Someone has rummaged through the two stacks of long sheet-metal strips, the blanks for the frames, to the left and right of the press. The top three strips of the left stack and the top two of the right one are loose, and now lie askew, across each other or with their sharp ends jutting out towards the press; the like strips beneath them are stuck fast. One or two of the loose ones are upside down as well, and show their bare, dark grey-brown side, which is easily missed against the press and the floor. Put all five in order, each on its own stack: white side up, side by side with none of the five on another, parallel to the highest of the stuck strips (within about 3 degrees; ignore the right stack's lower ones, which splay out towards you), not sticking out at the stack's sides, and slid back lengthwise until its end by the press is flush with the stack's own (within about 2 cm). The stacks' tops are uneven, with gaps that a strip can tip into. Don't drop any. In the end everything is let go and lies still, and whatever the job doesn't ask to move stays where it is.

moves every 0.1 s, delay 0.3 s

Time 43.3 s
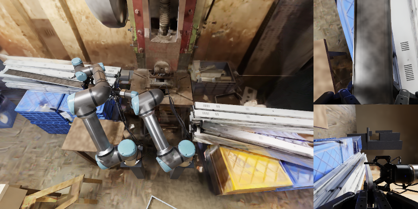C556 R374766471405511531490401504009 L338774483499600500530500596074

hold
hold
hold
hold
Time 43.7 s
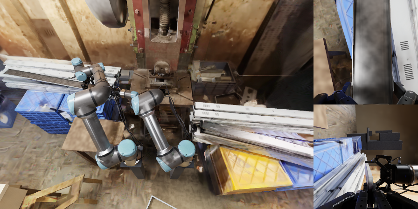C556 R374766470405511531490401503009 L339774482500600500530500596086

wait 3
L500494501
L500489501
R500500501503500499490 L499476501
R500500501506499498490 L497463502
R500500501516498495490 L493453503500500502500
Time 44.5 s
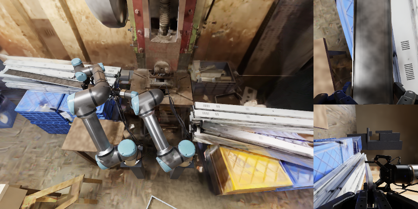C556 R374766470405511530490401504009 L339774482500600500530500596086

R500500501525497492490 L488447503
R500499500540496488490 L478453505502500506500
R499498500552494485490 L469461506503499509500
R499498500563493482490 L462473508504499512500
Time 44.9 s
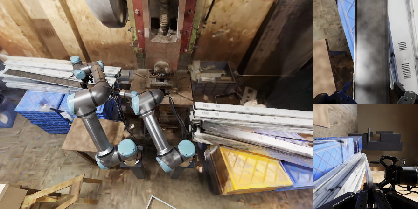C556 R374766470405511530488401498009 L338768483500600500530500596086

R499498500571492480490 L456482509504499514500
R499498500576492479490 L453490510505499515500
R499498499578491478490 L451496510505499516500
R500498500579491477490 L451498510505499516500
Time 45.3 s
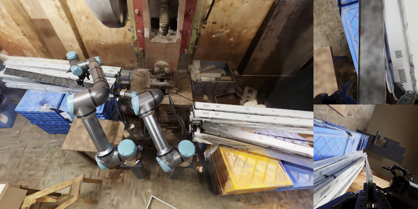C556 R374766470405510530476415453009 L330758484492600502529500596086

R500499500580491477490 L450499510505499516500
R500499500580492477490 L450500509504499516500
R500499500580492477490 L450500509504499516500
R500499500580492478490 L450500510504499516500
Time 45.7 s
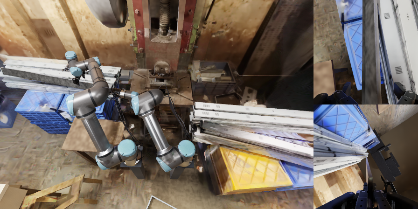C556 R374766470405509529470466411009 L319757487479598506528500596086

R500499500580492477490 L450500510505499517500
R500499500580492477490 L450499510505498517500
R500499500580492477490 L451500510505498517500
R500499500577492478490 L463500507504499512500
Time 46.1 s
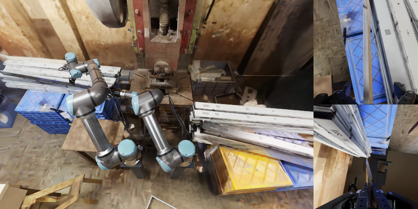C556 R374766470404508528476535409009 L307758489466594509528501596086

R500499500574492479490 L475500505502499508500
R499499501565493481490 L485499503501500505500
R499500501558494483490 L492499502
R499499501541496488490 L496498501
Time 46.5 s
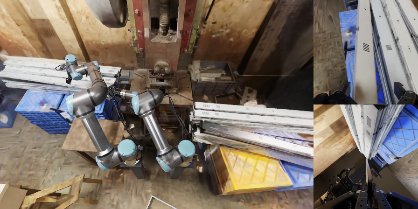C556 R374766470404508527493586449009 L296758491455589512526500596086

R500499501526497492490 L498499501
R500498500515499496490
R500498500507499498490
R500497500504500499490
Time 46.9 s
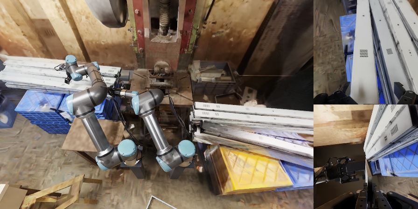C556 R374766470404509526507599491009 L294758492453587512526501596086

R500497500
R500497500
R500497500
R500498500
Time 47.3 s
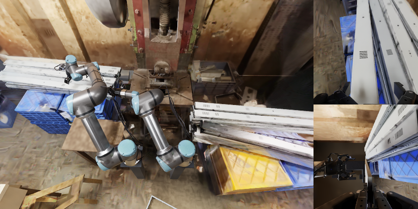C556 R374767470404510526509600497009 L294758492453587512526501596086

hold
hold
hold
hold
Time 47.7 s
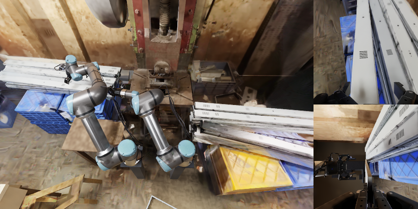C556 R374766470404510526509600498009 L294758492453587512526501596086

L497507496500499500500
L494515492500498500500
L491531490
L489546488501497500500
L491549490
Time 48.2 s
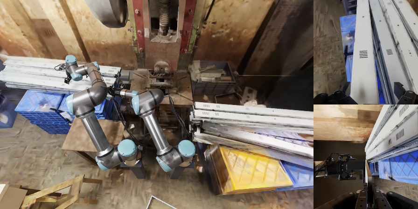C556 R374766470404510526509600498009 L294758492453587512526501596086

L493547493
L496537496
L497528497
L498518498
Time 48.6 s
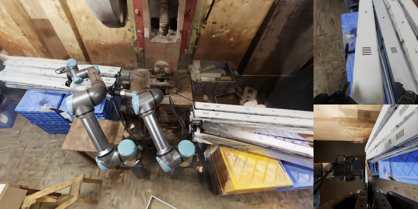C556 R374766470404509526509600498009 L292767489453587512525500597086

L498511499
L499507499500500500493
L499504499500500500493
L499502499500500500493
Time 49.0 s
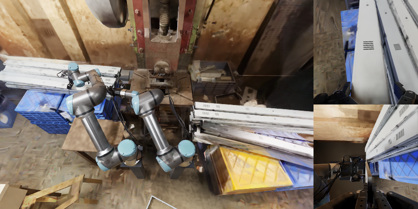C556 R374766470404509526509600498009 L292774489453587512524500597086

L499502499
L499501499500500500460
L499501499499500500460
L499501499499500500460
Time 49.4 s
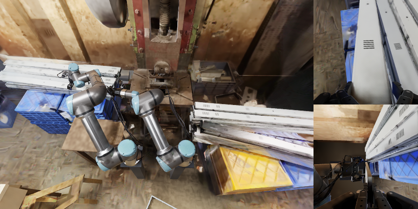C556 R374766470404510526509600498009 L291775489453587512524500597079

L500500500500500500460
L500500500500500500460
L500500500500500500460
L500500500500500500460
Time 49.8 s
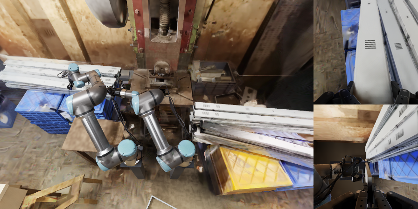C556 R374766470404510526509600498009 L291775489453587512524500597074

hold
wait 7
R500499500500500500540
R500499500500500500540
R500499500500500500540
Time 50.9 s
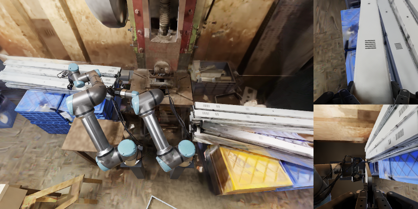C556 R374766470404510526509600497009 L291775489453587512524500597074

R500499500500500500540
R500500500500500500529
R500501500499500500514
hold
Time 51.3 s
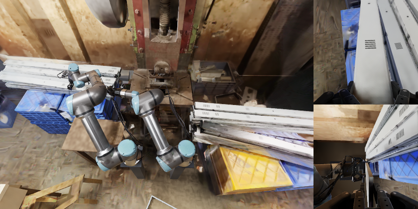C556 R374766470404509526509600498036 L291776489453587511524500597074

hold
hold
hold
hold
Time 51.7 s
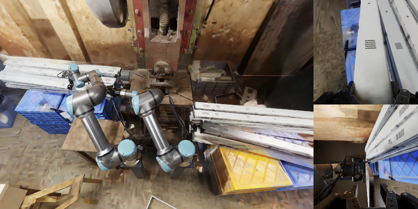C556 R374766470404510526509600497050 L291776489453587511524500597074

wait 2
R507500498500500500506
R513500497500500500506
R528498493501500500510 L499499504
R541496489501500500510 L499500508
R551494486501500500505 L496504520500499501490
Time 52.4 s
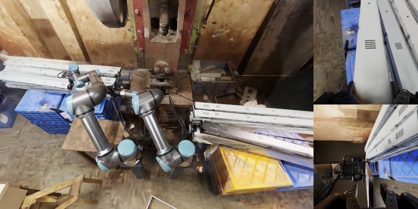C556 R375766470404510526509600496050 L291776489453587511524500597074

R556492485 L494510531
R550492486 L492520544500498502490
R542491488 L489526553500497503490
R529493492 L488534559500496503490
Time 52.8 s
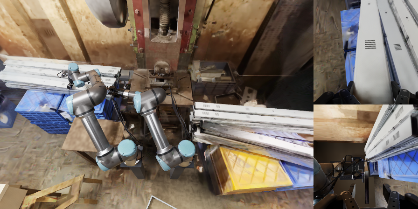C556 R385765467404510526509600497060 L290775491452587511523500597074

R518495495 L487539562501496504490
R510497497 L487542562501495504490
R505498499 L487544561501495504490
R502499500 L488542556501496504490
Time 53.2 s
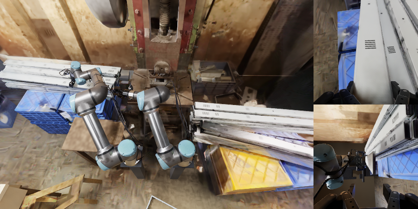C556 R394764465404510526509600497060 L288781504450586510521500598074

L489540551500496504490
L492538541500497504490
R498500500 L494535532500497504490
R498500500 L496531522500498503490
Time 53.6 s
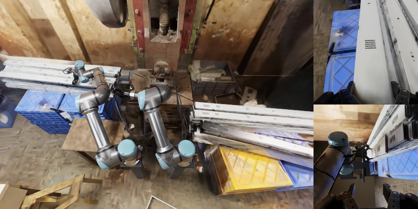C556 R396763464404510526509600497060 L284791518447584509517500599074

R498500500 L498526514500499503490
L499520508
L500515505
L500510503
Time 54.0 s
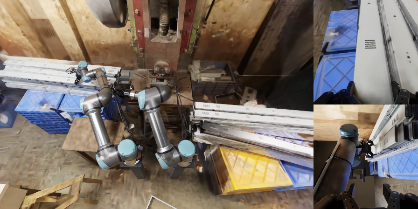C556 R396763464404509526509600498060 L282798525444582508515500599074

L501507502
L501505502
L501504501
L501504501
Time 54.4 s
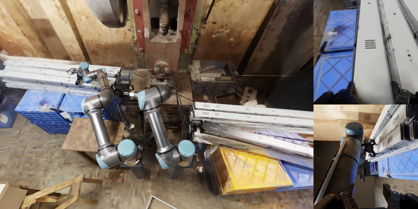C556 R395763464404509526509600498060 L282801526443582508515500599074

L501503501
L501502501
hold
hold
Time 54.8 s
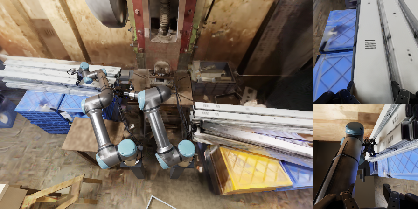C556 R395763464404510526509600497060 L282802526443582508515500599074

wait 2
L500502500
L500503500
L500503500500500500514
L500503499500499500514
L500503499500499500514
L500502499500499500514
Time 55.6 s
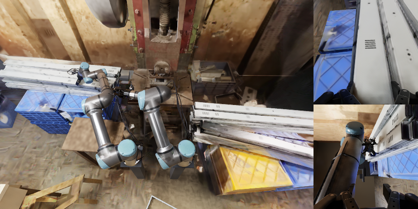C556 R395763464404510526509600497060 L282802527443582508515500599074

L500502499500500500513
hold
hold
L499498500
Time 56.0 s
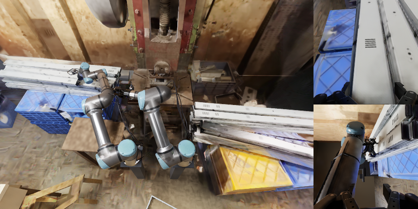C556 R395763464404510526509600497060 L282803527443582508514500599088

L499497500
L500497500
L500497500
L500497500
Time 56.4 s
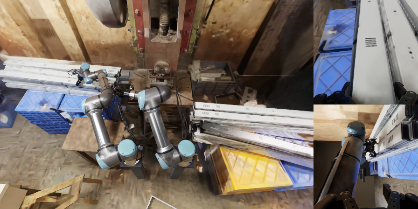C556 R395763464404510526509600497060 L282804526443582508515501599088

L500492500
L500487500
L506469499
L513453498
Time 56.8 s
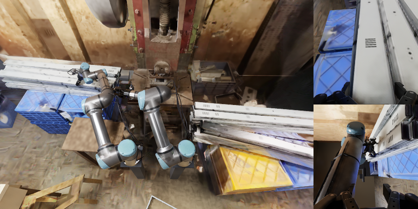C556 R395763464404510526509600497060 L282803526443582508515500599088

L519438497
L524430497
L526424497
L527422496
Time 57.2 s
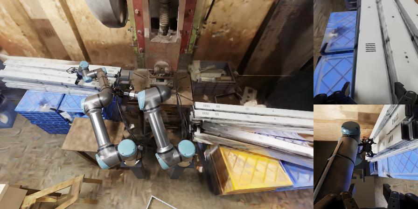C556 R395763464404510526509600497060 L284794526443582509515500599088

L522441497
L515460498
L509478499
L505490499
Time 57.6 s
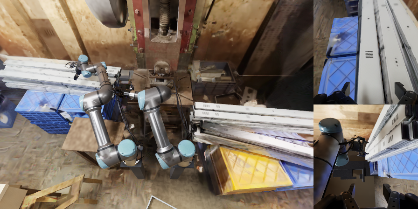C556 R395763464404510526509600497060 L289778525443582509515500599088

L503496500
L502499500
hold
hold
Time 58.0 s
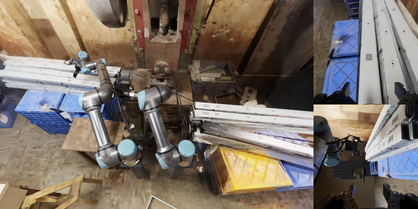C556 R395763464404510526509600497060 L292770525443582509515500599088

hold
hold
hold
hold
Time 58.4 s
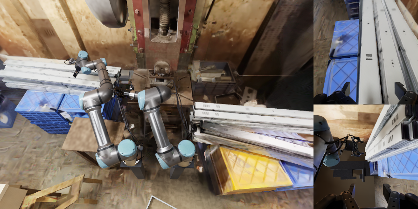C556 R395763464404510526509600497060 L292770525443582508515500599088

hold
hold
hold
hold
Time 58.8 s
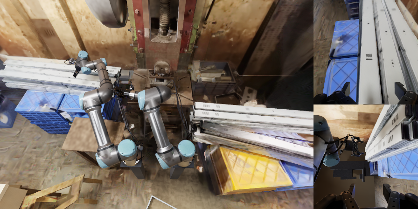C556 R395763464404510526509600497060 L292770525443582508515500599088

hold
hold
hold
hold
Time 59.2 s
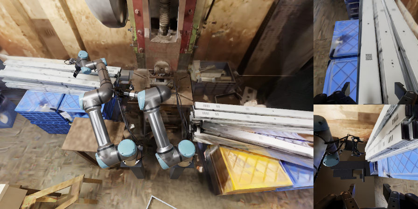C556 R395763464404510526509600497060 L292770525443582508515500599088

hold
hold
hold
hold
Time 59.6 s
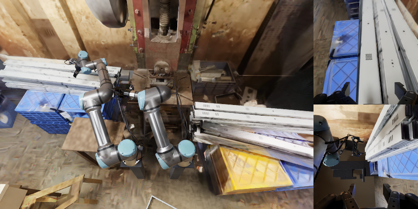C556 R395763464404510526509600497060 L292770525443582508515500599088

done
